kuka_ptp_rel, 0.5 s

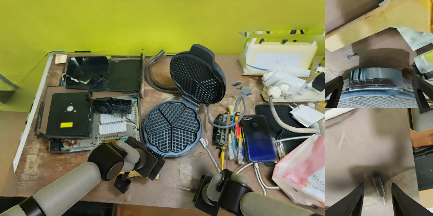R joints -68 17 -106 -76 -114 -28 6, 379 -37 18, 10 24 -97, -94 35 -1, 36. L joints -49 37 -68 -82 -112 -42 -7, 478 136 47, 31 -19 -93, 54 84 0, 89. Camera 320 15 773, 41 11 -90, 7 -99 -9

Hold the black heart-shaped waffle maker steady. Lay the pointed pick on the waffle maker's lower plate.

R: PTP_REL {A1 0.16, A2 -0.31, A3 -0.05, A4 0.66, A5 -0.09, A6 0.20, A7 0.31}
R: GRIP(36.0)
L: PTP_REL {A1 0.53, A2 -1.02, A3 0.26, A4 1.36, A5 -0.82, A6 0.22, A7 0.42}
